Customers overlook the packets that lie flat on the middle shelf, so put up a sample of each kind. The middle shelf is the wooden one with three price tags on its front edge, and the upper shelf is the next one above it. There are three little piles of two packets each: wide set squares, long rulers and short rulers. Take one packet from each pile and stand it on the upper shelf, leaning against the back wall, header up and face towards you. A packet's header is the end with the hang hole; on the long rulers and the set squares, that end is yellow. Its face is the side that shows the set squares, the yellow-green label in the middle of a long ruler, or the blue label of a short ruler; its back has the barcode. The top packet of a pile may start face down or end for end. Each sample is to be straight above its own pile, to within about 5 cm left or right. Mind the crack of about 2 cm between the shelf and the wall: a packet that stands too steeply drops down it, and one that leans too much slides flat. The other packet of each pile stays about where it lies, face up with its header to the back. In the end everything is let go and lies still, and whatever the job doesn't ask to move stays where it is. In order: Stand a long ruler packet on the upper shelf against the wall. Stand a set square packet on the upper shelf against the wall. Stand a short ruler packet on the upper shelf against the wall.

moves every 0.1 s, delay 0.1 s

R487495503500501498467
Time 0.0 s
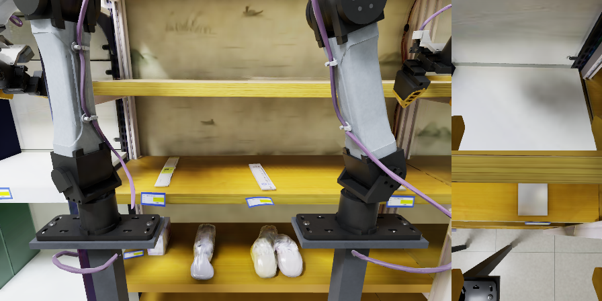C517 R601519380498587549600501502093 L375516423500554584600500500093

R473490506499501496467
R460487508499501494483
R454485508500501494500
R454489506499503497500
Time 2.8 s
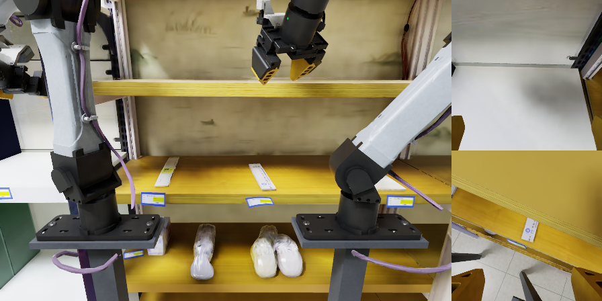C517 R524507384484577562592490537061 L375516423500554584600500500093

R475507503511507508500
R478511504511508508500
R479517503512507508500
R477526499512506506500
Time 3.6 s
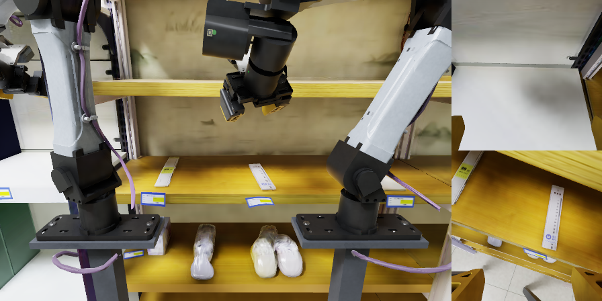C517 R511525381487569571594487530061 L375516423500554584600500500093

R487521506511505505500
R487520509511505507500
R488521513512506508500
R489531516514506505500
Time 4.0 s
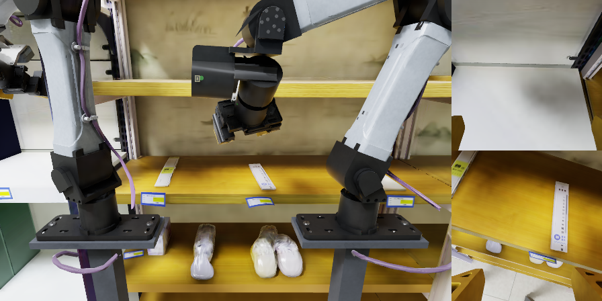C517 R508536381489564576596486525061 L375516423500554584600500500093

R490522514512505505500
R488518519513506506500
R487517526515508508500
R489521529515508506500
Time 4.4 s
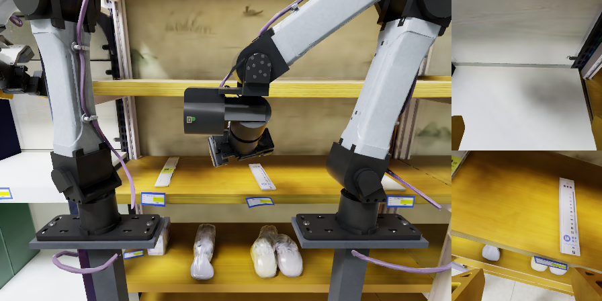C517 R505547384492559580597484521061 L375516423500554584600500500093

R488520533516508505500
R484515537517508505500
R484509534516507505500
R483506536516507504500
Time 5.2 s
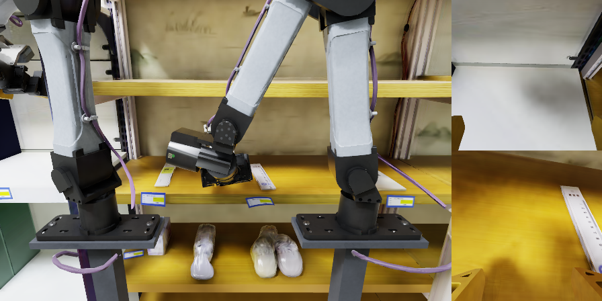C517 R500564403505545589599484502061 L375516423500554584600500500093

R460492540512506509500
R471490530510505507500
R471491527508504507500
R469492525507503507500
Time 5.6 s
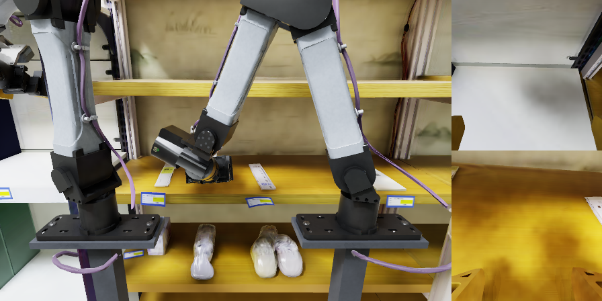C517 R490565413506541591600492497061 L375516423500554584600500500093

R462494529506503508500
R472495523505503506500
R471495521503501507500
R467497520501500508500
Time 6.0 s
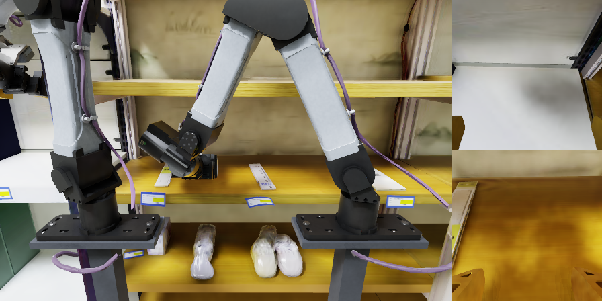C517 R480565419505538592600499495061 L375516423500554584600500500093

R459499523500499509500
R467499519500499507500
R471500516500498506500
R475501513499498506500
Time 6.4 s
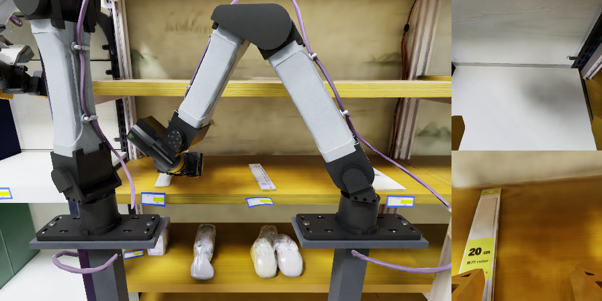C517 R469565424500539592600507497061 L375516423500554584600500500093

R474501514499498506500
R476500513499498506500
R480499512500499505500
R484501511500499504500
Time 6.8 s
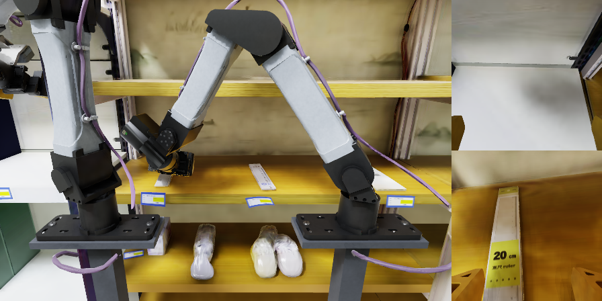C517 R463565426496541591599511499061 L375516423500554584600500500093

R487502511499500503500
R489502511499500503500
R489502511
R490504510499500502500
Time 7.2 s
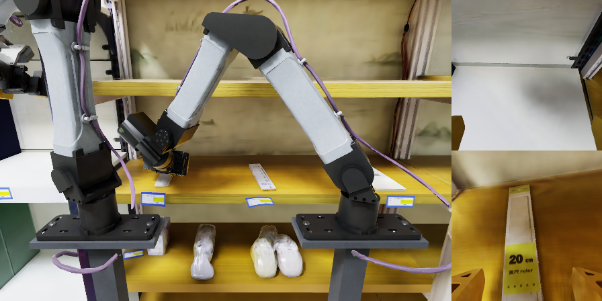C517 R459566428493543590599515500061 L375516423500554584600500500093

R491505509499500501500
R495504508
R497502507
R499502506
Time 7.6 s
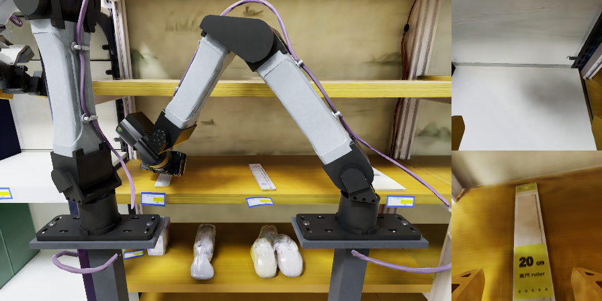C517 R456566429491544589598517501061 L375516423500554584600500500093

R499501506
R499502506
R499502506
R499502506
R500502506
R500501506
R500501505
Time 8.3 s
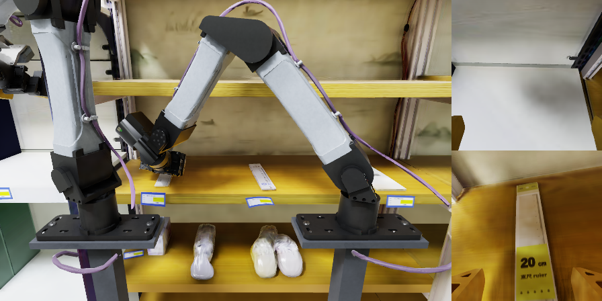C517 R456567430491544589598518501061 L375516423500554584600500500093

R500500504
R500501503
R500501503
R500501503
R501501503
R501501503
R500501503
R500501503
R500501503
R501501503
R501501503
R501501503
R501501503
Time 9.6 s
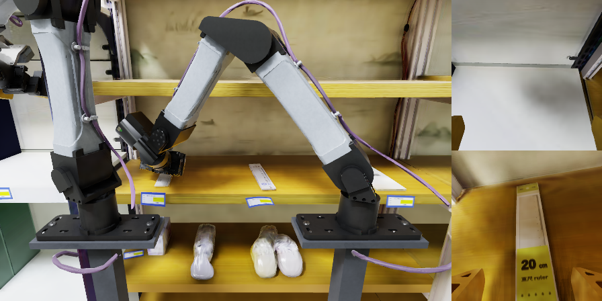C517 R456567430491544589598518501061 L375516423500554584600500500093

R501501503
R501501503
R500502501500500499500
R499504498500499498500
R499505496500498497500
R499507496499499497500
R499508496
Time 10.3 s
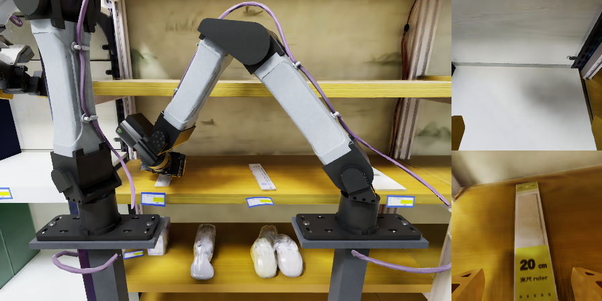C517 R456568430492544589599516501061 L375516423500554584600500500093

R499508496499499498500
R500508496
R500507496500499498500
R500508496
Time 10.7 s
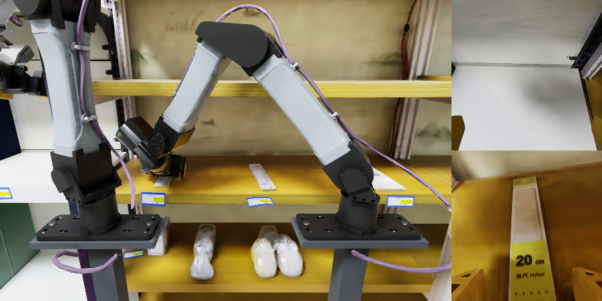C517 R456570430493545589599514501061 L375516423500554584600500500093

R500509496499499498500
R500508496
R500508496499499498500
R500508496
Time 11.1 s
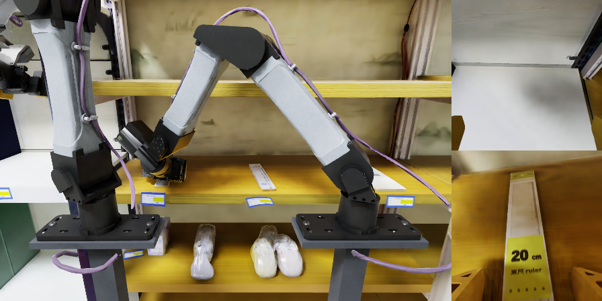C517 R457572430493546589599513501061 L375516423500554584600500500093

R500510495499499498500
R500500500500500500500
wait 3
R501503499500501501500
R501506499499501502500
R501507499
R501507499
R501507499
R501507499499502502495
R501507499499502502495
R501507499499501502493
R501507498499501501493
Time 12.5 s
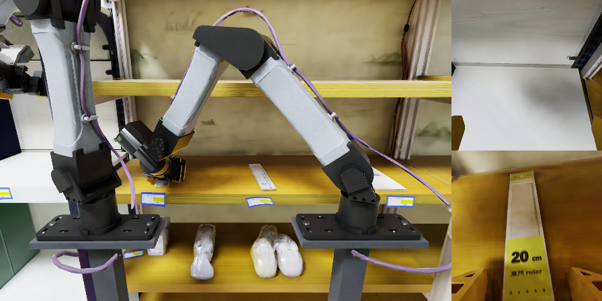C517 R457572430494545589599513500056 L375516423500554584600500500093

R501507498498500501493
R501507498498500501493
R501507497498500501493
R501507497498500501493
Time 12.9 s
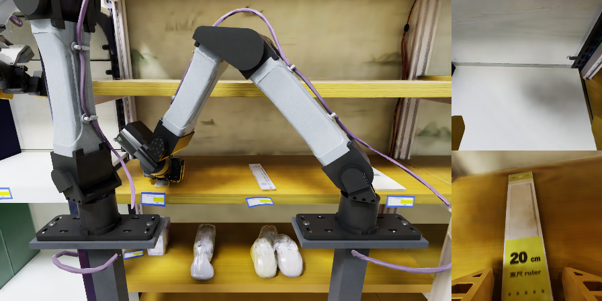C517 R457572431495545589599513499046 L375516423500554584600500500093

R501507497498500501493
R501507497498500500493
R501507497498499500493
R500506497498499500493
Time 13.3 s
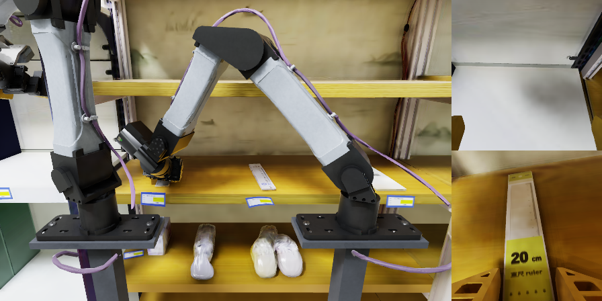C517 R457572431495545589599514499036 L375516423500554584600500500093

R501507497498499500493
R501507497498499500493
R501507497498499500495
R501507497498499500495
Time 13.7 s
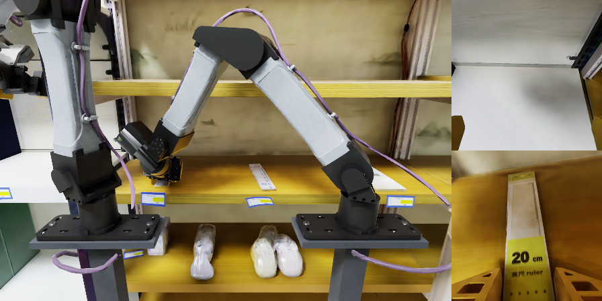C517 R457572431495545589599514499035 L375516423500554584600500500093

R501507497498499500506
R501506497
R501506497
R501506497
R501506497
R501506497
R501506498
R501506498
R501497494501500500500
R501488491504500500500
R500480488506500500500
R501471487507500500500
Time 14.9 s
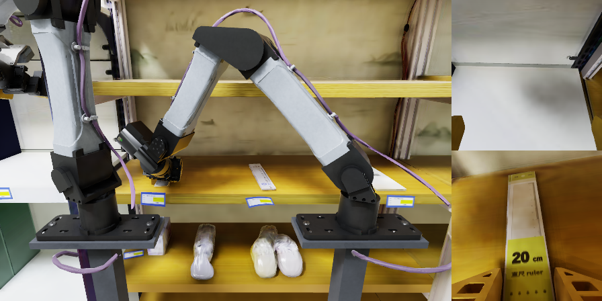C517 R457572431494544589599515499035 L375516423500554584600500500093

R499467484507496499500
R495462483508492500500
R491457486509490502500
R485452488509488504500
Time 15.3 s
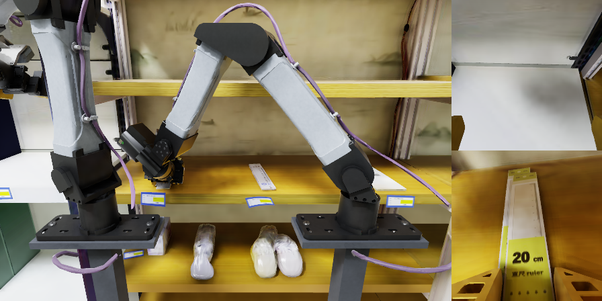C517 R458572427493544590599512502035 L375516423500554584600500500093

R483452492509491506500
R484454496508494507500
R486459498507497507500
R489463499507498506500
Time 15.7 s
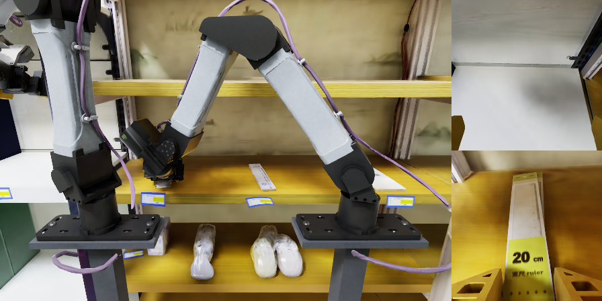C517 R457569424485542589599510512034 L375516423500554584600500500093

R491464499506499506500
R492464499506499506500
R492465499506500506500
R492465499506500506500
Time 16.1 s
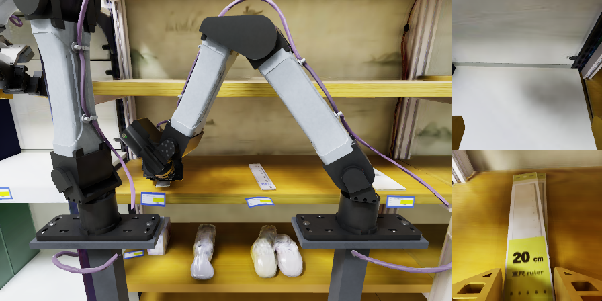C517 R457569424484542589599510513034 L375516423500554584600500500093

R492464499506500506500
R492464499506500506500
R492464499506500506500
R492464499506500506500
R492464499506500506500
R493467499506500506500
R496476500505501504500
R500487501504502502500
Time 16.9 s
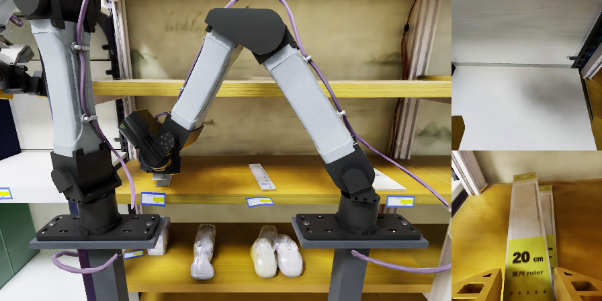C517 R454562423480539590598514515034 L375516423500554584600500500093

R503495502503502500500
R503496502502502500500
R503496502502502500500
R503497502502502500500
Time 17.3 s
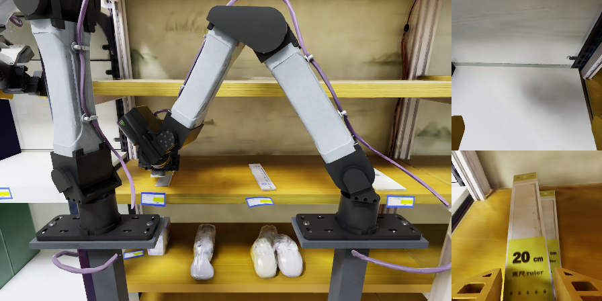C517 R454561423480538590598515516034 L375516423500554584600500500093

R503497502502502500500
R503497502502502500500
R503497502502502500500
R503497502502502500500
R503497502
R503498501
R502499501
hold
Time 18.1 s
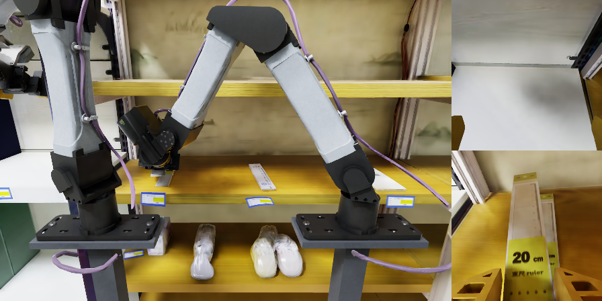C517 R454560424481537591598515515034 L375516423500554584600500500093

hold
hold
R512499492499498498500
R524499484498495497500
R532499476498493497500
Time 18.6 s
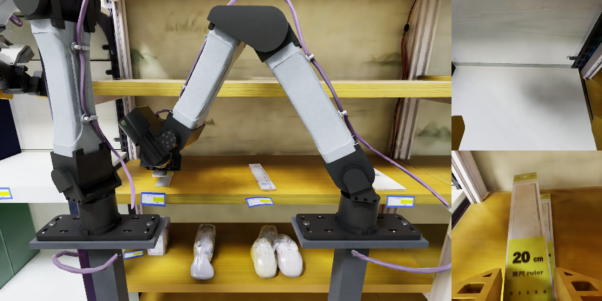C517 R457561423482537591598513515034 L375516423500554584600500500093

R528497472498492499500
R522499472498491500500
R519500468499490499500
R518501466500490499500
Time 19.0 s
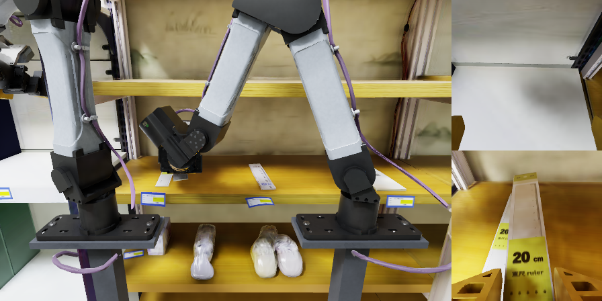C517 R470560414479538590598508519034 L375516423500554584600500500093

R518500463501489499500
R510499475501492501500
R508494475503493501500
R507490472505493501500
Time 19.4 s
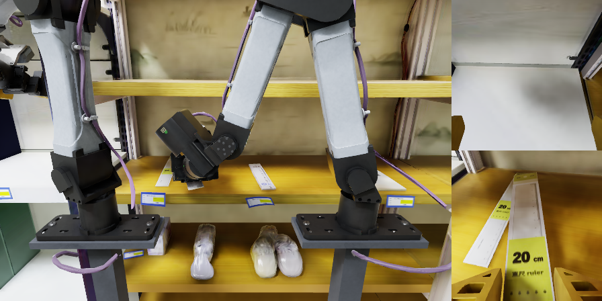C517 R476560404471538588595506529034 L375516423500554584600500500093

R511488462507491500500
R507490473505494500500
R506488475506494501500
R506485473507494501500
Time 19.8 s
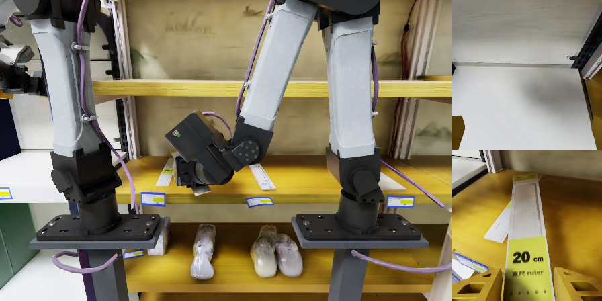C517 R479557393462533586592504539034 L375516423500554584600500500093

R508483463509491500500
R505486474507494500500
R506485477507494500500
R507484475507494500500
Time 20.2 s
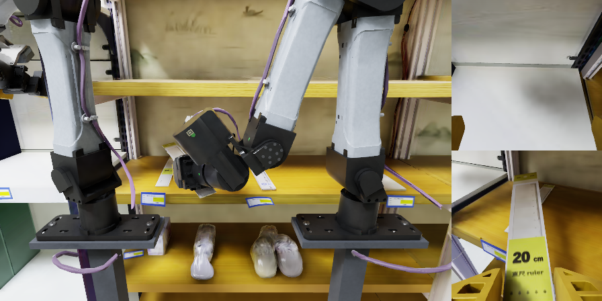C517 R480552383453526584588503548034 L375516423500554584600500500093

R508481465509491500500
R505486475507494500500
R508481472508493500500
R511474464510491500500
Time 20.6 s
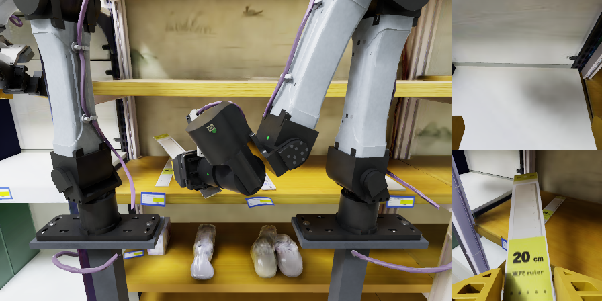C517 R481546373444519581582501557034 L375516423500554584600500500093

R510460454511488501500
R510454457512490501500
R503450479512498498500
R494445492511504496500
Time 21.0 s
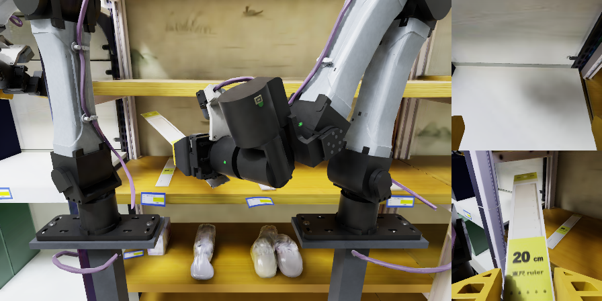C517 R483532358432508573573503568034 L375516423500554584600500500093

R483439510508509496500
R479440520507511495500
R478448535507513493500
R477454540507513491500
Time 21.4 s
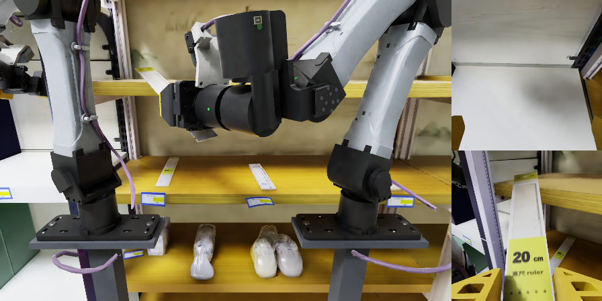C517 R479511361439502579579505561034 L375516423500554584600500500093

R475458544506512492500
R472463545505510492500
R470475541505507491500
R469483536504505491500
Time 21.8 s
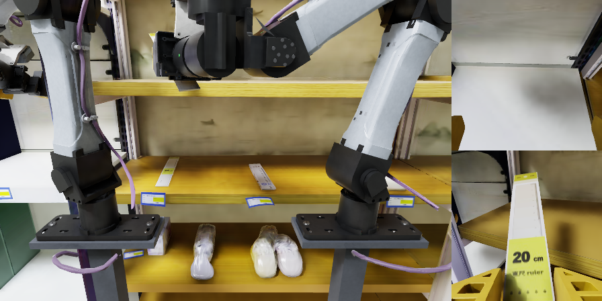C517 R476495377458499591591505542034 L375516423500554584600500500093

R469487533504503492500
R473494522503499493500
R473495524503500494500
R471493528503500497500
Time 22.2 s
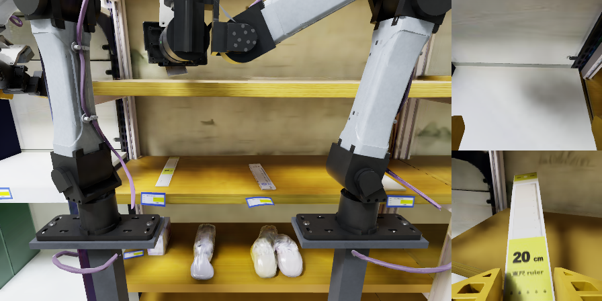C517 R472491388468498595595500532034 L375516423500554584600500500093

R468490537503503499500
R473492527
R474491527502500500500
R473490531503500500500
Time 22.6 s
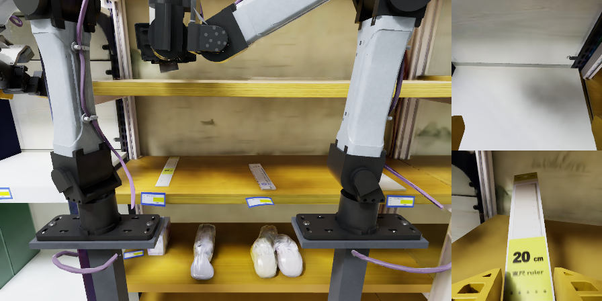C517 R468489397476497597597498524034 L375516423500554584600500500093

R470488541503502500500
R474493531
R475491529503499499500
R475488531503500499500
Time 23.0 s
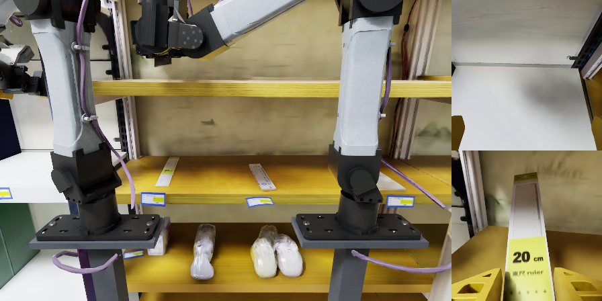C517 R464485408484495599599499516034 L375516423500554584600500500093

R473484541504502500500
R477490533503500499500
R479490531503500498500
R480486533503500498500
